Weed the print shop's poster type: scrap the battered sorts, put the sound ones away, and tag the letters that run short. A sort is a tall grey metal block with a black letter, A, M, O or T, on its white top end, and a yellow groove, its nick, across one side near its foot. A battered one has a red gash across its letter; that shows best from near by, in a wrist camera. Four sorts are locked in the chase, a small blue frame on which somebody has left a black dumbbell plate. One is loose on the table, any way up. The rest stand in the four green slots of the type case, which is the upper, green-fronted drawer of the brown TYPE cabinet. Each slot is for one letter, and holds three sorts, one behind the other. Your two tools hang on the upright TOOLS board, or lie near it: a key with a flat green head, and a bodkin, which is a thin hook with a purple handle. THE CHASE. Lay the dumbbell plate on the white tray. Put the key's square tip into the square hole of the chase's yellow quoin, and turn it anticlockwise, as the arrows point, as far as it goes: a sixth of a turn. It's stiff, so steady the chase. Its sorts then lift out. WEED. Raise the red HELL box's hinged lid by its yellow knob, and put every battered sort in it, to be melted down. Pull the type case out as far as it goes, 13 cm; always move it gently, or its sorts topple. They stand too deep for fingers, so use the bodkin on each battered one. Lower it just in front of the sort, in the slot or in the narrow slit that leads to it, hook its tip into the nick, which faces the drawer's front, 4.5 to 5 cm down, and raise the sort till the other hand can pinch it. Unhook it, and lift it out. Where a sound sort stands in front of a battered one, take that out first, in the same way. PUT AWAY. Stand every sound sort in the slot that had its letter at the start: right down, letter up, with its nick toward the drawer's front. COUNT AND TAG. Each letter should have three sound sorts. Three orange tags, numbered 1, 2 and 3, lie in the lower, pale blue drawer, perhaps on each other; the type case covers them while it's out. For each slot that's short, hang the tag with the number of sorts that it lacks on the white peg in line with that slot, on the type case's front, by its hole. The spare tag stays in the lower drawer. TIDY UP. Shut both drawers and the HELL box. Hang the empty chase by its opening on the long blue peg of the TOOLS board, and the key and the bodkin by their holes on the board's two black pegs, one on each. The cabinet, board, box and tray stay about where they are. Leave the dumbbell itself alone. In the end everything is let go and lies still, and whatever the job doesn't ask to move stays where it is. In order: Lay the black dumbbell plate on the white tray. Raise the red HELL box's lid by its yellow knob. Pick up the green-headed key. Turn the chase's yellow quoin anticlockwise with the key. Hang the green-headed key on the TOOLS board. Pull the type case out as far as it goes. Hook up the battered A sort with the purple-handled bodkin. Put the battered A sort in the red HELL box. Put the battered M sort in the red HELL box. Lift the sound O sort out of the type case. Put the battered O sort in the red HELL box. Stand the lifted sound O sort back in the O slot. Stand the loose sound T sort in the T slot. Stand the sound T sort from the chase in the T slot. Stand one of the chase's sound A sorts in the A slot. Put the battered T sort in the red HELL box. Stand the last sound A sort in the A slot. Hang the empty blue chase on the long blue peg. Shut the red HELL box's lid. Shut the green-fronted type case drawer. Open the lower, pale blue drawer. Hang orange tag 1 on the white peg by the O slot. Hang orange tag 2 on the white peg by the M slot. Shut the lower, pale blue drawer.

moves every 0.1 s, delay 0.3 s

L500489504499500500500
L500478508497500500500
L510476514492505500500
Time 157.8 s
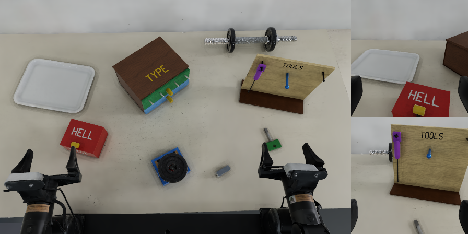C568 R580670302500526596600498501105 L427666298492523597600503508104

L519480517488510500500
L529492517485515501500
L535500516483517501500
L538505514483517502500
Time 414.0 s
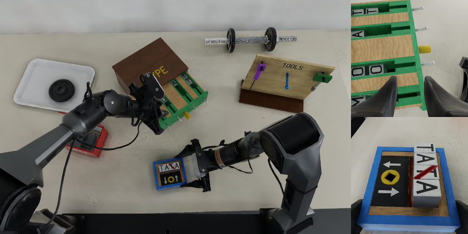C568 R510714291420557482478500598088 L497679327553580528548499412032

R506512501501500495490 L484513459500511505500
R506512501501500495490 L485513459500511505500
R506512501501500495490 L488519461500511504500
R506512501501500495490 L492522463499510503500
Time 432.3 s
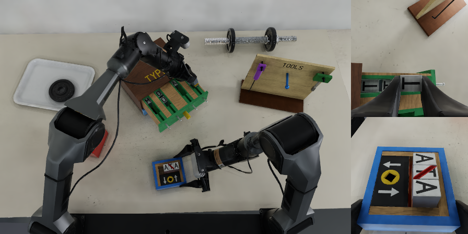C568 R509714291420558482478500598088 L520680360564576505554459426022

R507511500501500495490 L494514503498500505490
R507511500501500495490 L495514502498500505490
R508511500501500495490 L495514502499500505490
R508511501501500495490 L497514500501500506490
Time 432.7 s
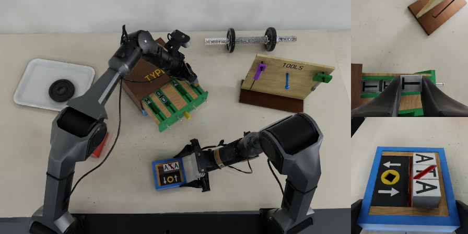C568 R509714291420558482478500598088 L520680360564577503554459426022

R508511501501500495490 L498515498504500508490
R507511500501500495490 L498515498506500509490
R507511500501500495490 L498515498507500510490
R507511500501500495490 L498516499507499510490
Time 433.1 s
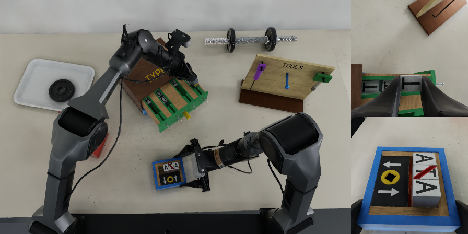C568 R509714291420558482478500598088 L521680360562578505554461425022

R507511500501500495490 L498516499507499510490
R507511500501500495490 L497516499507499510490
R508511500501500495490 L497517499507499509490
R508511501501500495490 L497517499507499509490
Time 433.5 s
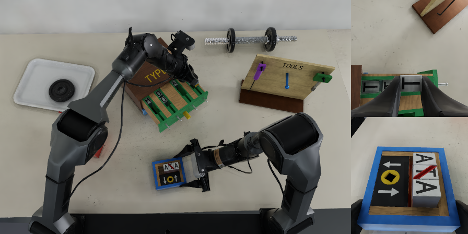C568 R509714291420558482478500598088 L521680359557581512557471423022

R507511500501500495490 L497517500507499509490
R507511500501500495490 L497518500507499510490
R507511500501500495490 L496518500507499510490
R508511500501500495490 L496518499507499510490
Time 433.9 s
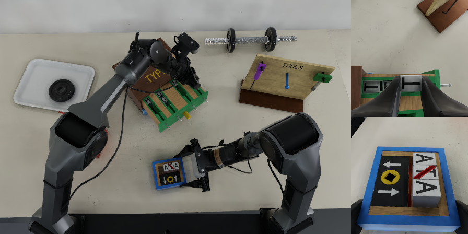C568 R509714291420558482478500598088 L522680359552583519558482421022

R508511500501500495490 L495518499507499510490
R507511500501500495490 L495518500506499510490
R507511500501500496490 L495519500506499510490
R507511500501500495490 L494518500503499508490
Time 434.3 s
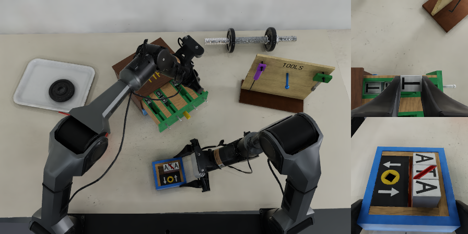C568 R509714291420558482478500598088 L523681358547584527559493420022

R507511500501500495490 L494518500501499506490
R507511500501500496490 L494520499499499505490
R508511500501500495490 L495522498499500505490
R507511500501500495490 L495522499499500505490
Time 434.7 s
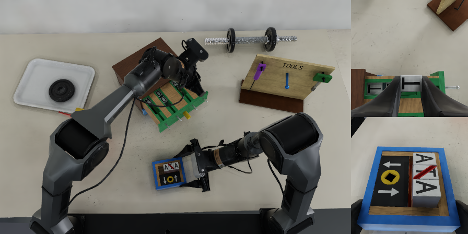C568 R509714291420558482478500598088 L523681358543585531560498420022

R507511500501500495490 L494522499499500506490
R507511500501500495490 L494522500499500506490
R507511500501500495490 L494522500499500505490
R507511500501500495490 L494521500499500505490
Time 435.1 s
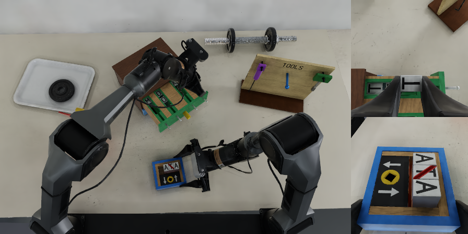C568 R509714291420558482478500598088 L523681358543584532560499420022

R508511501501500495490 L494522499499500505490
R508511501501500495490 L494522499498500505490
R507511500501500495490 L494522499498500506490
R507511500501500495490 L494522499498500506490
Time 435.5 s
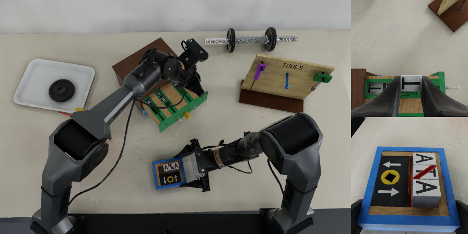C568 R509714291420558482478500598088 L523681358543584532561499420022

R507511500501500495490 L494522499498500506490
R507511500501500495490 L494520499498501505490
R508511500501500495490 L495520499498501505490
R508511500501500495490 L495520499498501505490
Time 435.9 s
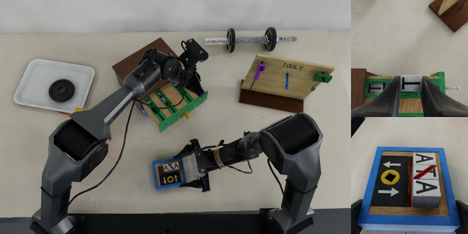C568 R509714291420558482478500598088 L523681358543584532561499421022

R507511500501500495490 L495520498498500505490
R507511500501500495490 L495520498498500505490
R507511500501500495490 L496519498498500504490
R508511500501500495490 L495519498497500504490
R508511501501500495490 L495520498497500504490
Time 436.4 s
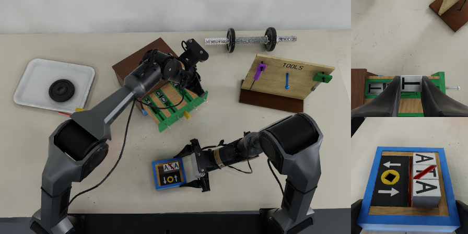C568 R509714291420558482478500598088 L523681359543584533561500421022

R507511500501500495490 L496519498497500504490
R507511500501500495490 L496519498497501504490
R507511500501500495490 L496519498497501504490
R508511500501500495490 L496519497497501504490
R508511500501500495490 L496516497497500504490
R507511500501500495490 L496512497497500504490
R507511500501500495490 L496508497497500504490
R507511500501500495490 L496504497497501504490
R508511500501500495490 L496501497497501504490
R508511500501500495490 L495498497497500503490
R508511500501500495490 L494497498495501498490
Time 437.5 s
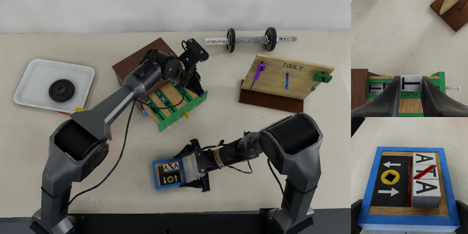C568 R509714291420558482478500598088 L523681359542585533561501420022

R507511500501500495490 L493497499492501492490
R507511500501500495490 L493496500489502486490
R507511500501500495490 L494495499488503482490
R508511500501500495490 L494495499487503481490
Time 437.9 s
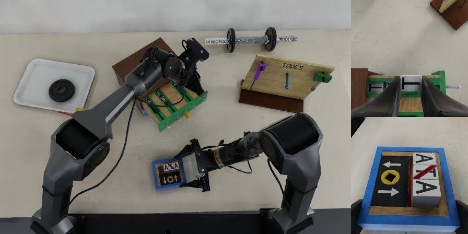C568 R509714291420558482478500598088 L521681359546584528560495420022

R508511500501500496490 L496494498487504480490
R507511500501500495490 L498493498489503482490
R507511500501499495490 L499492497491503484490
R507511500501500495490 L500492496494503490490
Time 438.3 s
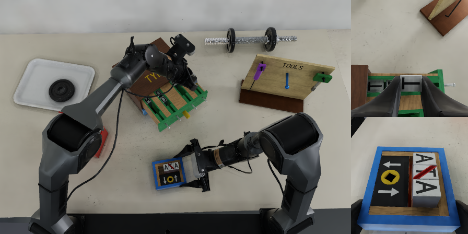C568 R509714291420558482478500598088 L519680360563576517555472421022

R507511500501500496490 L502492496497503494490
R507511500501500495490 L503492496499502497490
R507511500501500495490 L503492497
R507511500501500495490 L503492497
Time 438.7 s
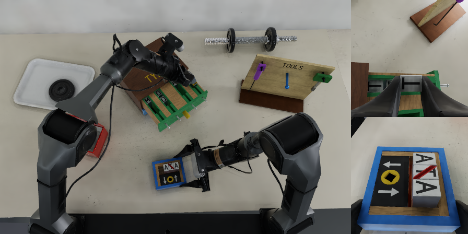C568 R509714291420558482478500598088 L518681360570570513552462423022

R507511500501500495490 L503491497
R507511500501500495490 L502492497
R508511500501500495490 L502492499
R508511500501500495490 L502493500
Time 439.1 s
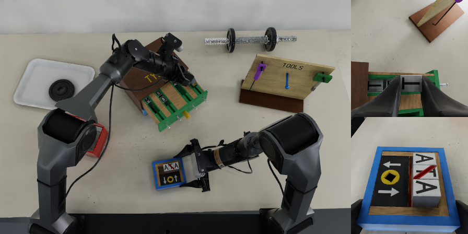C568 R509714291420558482478500598088 L518681360570570512551462423022

R507511500501500495490 L502493501
R507511500501500495490 L501493502
R508511500501500495490 L501493502
R508511500501500495490 L501494502
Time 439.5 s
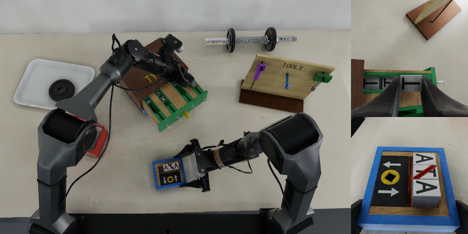C568 R509714291420558482478500598088 L519681359571570510550460423022

R507511500501500496490 L500495501
R507511500501500495490 L500496500
R507511500501500495490 L500497500
R507511500501500495490
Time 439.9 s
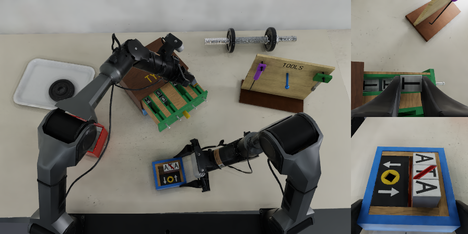C568 R509714291420558482478500598088 L519680359571570510550461423022

R507511500501500495490
R507511500501500495490
R508511500501500495490
R508511500501500495490 L503502498
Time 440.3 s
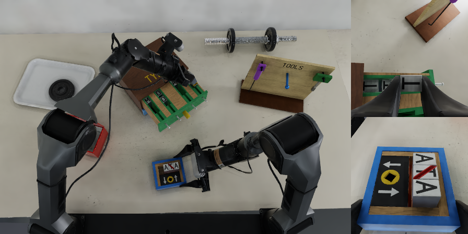C568 R509714291420558482478500598088 L519679359571569511550461422022

R508511500501500495490 L506504496
R507511500501500495490 L505504496
R507511500501500495490 L504504497
R507511500501500495490 L502506499
R508511500501500495490 L501508500
R508511500501500495490 L498509500
R507511500501500495490 L495509500
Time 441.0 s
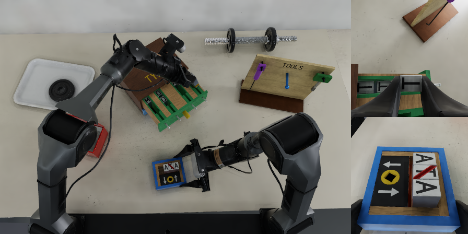C568 R509714291420558482478500598088 L520680358572569510549461422022

R507511500501500496490 L494508500
R508511500501500495490 L493507499
R507511500501500495490 L494507500
R507511500501500495490 L496506501
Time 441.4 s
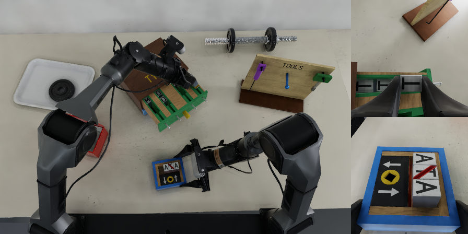C568 R509714291420558482478500598088 L520681357572569510548461422022

R507511500501500495490 L499506501498500503490
R507511500501500495490 L501507501496500506490
R507511500501500495490 L502507503494500508490
R508511501501500495490 L502511502492500511490
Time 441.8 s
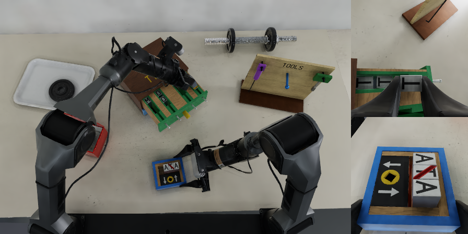C568 R509714291420558482478500598088 L519681357572569510548461422022

R508511501501500495490 L502513500492500511490
R507511500501500495490 L501514500492500511490
R507511500501500495490 L499513499495500508490
R507511500501500495490 L498512499497499505490
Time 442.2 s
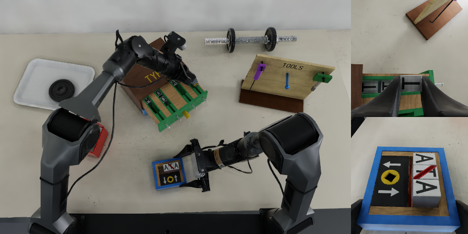C568 R509714291420558482478500598088 L520680359567574507552460424022

R507511500501500495490 L496512502498499504490
R508511500501500495490 L495512505498499504490
R508511500501500495490 L495513506497500504490
R507511500501500495490 L494513506497499504490
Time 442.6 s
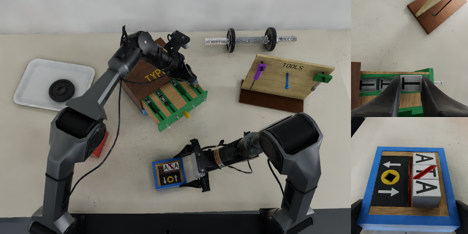C568 R509714291420558482478500598088 L520680359563577504553460426022

R507511500501500495490 L495514504498499504490
R507511500501500495490 L495514503498499504490
R508511500501500495490 L497514501501499505490
R508511501501500495490 L498514499503500507490
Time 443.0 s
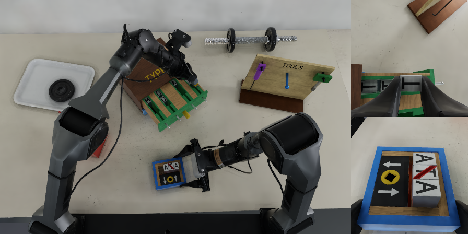C568 R509714291420558482478500598088 L520680360563578502553459426022

R507511500501500495490 L498515500506499508490
R507511500501500495490 L498515499507499509490
R507511500501500495490 L498516499507499509490
R508511500501500495490 L498516500507499509490
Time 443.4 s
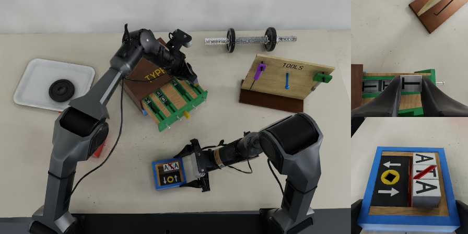C568 R509714291420558482478500598088 L521680360561579505554463424022

R508511501501500495490 L497516500507498509490
R507511500501500495490 L497517500506498509490
R507511500501500495490 L497517501506498508490
R507511500501500495490 L497517501506499508490
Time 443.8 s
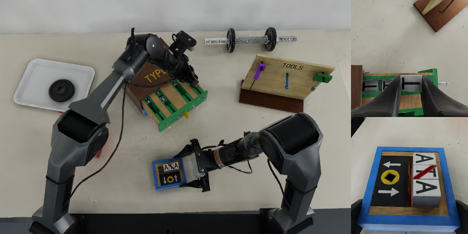C568 R509714291420558482478500598088 L521680359555582512556474422022

R508511500501500495490 L497517501507499509490
R508511500501500495490 L496518501507498509490
R507511500501500495490 L496518501508498509490
R507511500501500496490 L496518502508498509490
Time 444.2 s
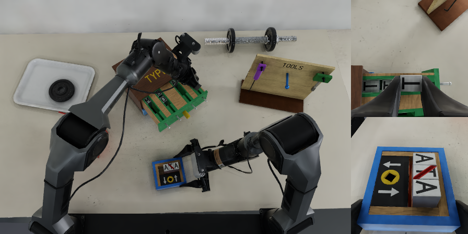C568 R509714291420558482478500598088 L522680358550585519558484420022

R507511500501500495490 L496518502507499509490
R507511500501500495490 L496518502507499509490
R507511500501500495490 L495518502504499507490
R508511500501500495490 L495518503502499505490
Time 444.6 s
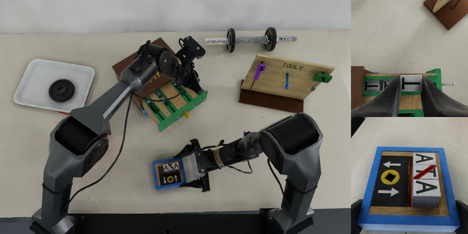C568 R509714291420558482478500598088 L522681358545585527559494420022

R508511500501500495490 L495519502500499504490
R507511500501500495490 L495522501500499504490
R507511500501500495490 L495521502499499504490
R507511500501500495490 L495521502499499504490
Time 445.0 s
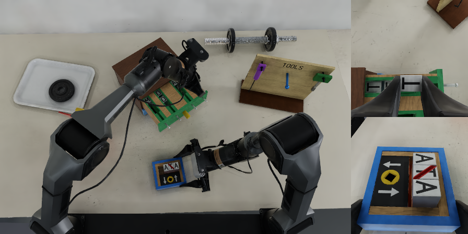C568 R509714291420558482478500598088 L522681358543585530559499419022

R508511500501500495490 L495521501499499504490
R508511500501500495490 L495521501499499504490
R507511500501500495490 L495521501499499505490
R507511500501500495490 L495521501499500505490
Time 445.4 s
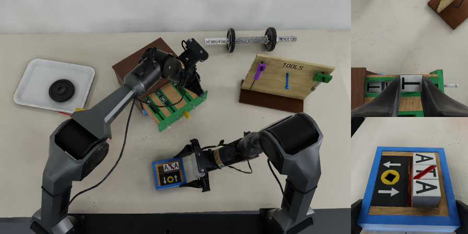C568 R509714291420558482478500598088 L522681358543585531560499420022

R508511500501500495490 L495520501499500504490
R508511501501500495490 L495519501498500504490
R507511500501500495490 L495519500498500504490
R507511500501500495490 L496519500498500504490
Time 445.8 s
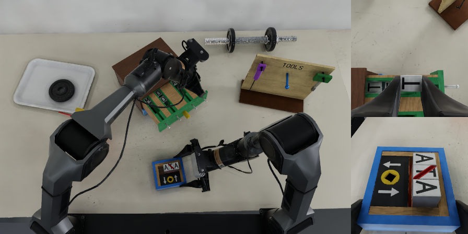C568 R509714291420558482478500598088 L523681358542585532560500420022

R507511500501500495490 L496518499498500503490
R508511500501500495490 L496518499498500503490
R508511500501500495490 L496518499498500503490
R507511500501500495490 L496518499497500503490
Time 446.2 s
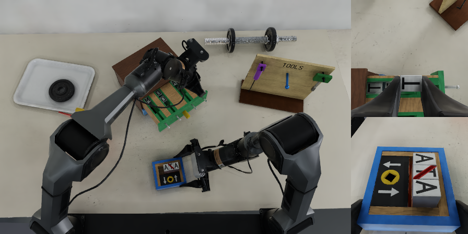C568 R509714291420558482478500598088 L522681358542585532560501420022

R507511500501500496490 L496518499497500503490
R507511500501500495490 L496518499497500504490
R507511500501500495490 L496518498497501504490
R507511500501500495490 L496518498497501503490
R508511500501500495490 L496518498497501503490
R508511500501500495490 L496514498497500503490
R507511500501500495490 L496510498497500503490
R507511500501500495490 L496505498497500503490
R507511500501500495490 L496500498497501503490
R508511500501500495490 L496497498498500503490
R508511500501500495490 L496494498498500503490
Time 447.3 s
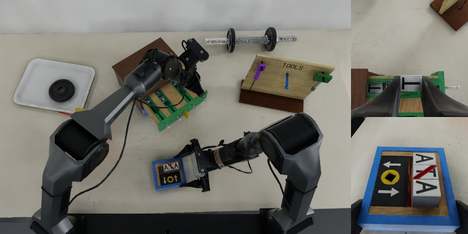C568 R509714291420558482478500598088 L523681359542585532560501420022

R508511500501500495490 L494494499495500497490
R507511500501500495490 L493493501492501491490
R507511500501500495490 L493493501490502485490
R507511500501500495490 L494492500488503481490
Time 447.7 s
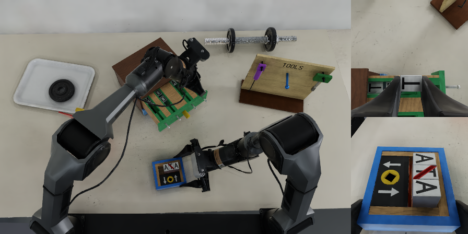C568 R509714291420558482478500598088 L522681359541586531560500420022

R508511500501500495490 L496491499488503480490
R508511500501500495490 L497490498488503479490
R507511500501500495490 L499490497490503481490
R507511500501500495490 L501489497491503483490
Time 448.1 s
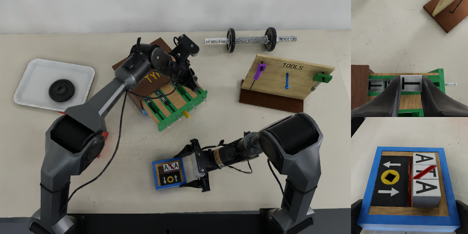C568 R509714291420558482478500598088 L519680360558579519557478421022

R508511500501500495490 L503488497495503488490
R508511500501500495490 L503488496498502493490
R507511500501500495490 L503488496500502496490
R507511500501500495490 L504488496500501497490
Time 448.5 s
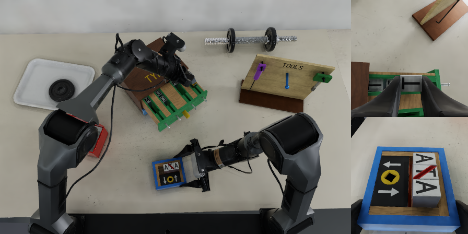C568 R509714291420558482478500598088 L518681360569571513552463423022

R507511500501500495490 L504488496500501497490
R508511500501500495490 L504488496
R508511500501500495490 L503489497
R507511500501500495490 L503489498
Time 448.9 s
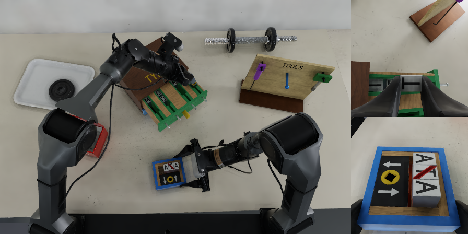C568 R509714291420558482478500598088 L518681360570570512552462423022

R507511500501500495490 L502490500
R507511500501500495490 L502491501
R508511500501500495490 L502491502
R508511500501500495490 L501493502
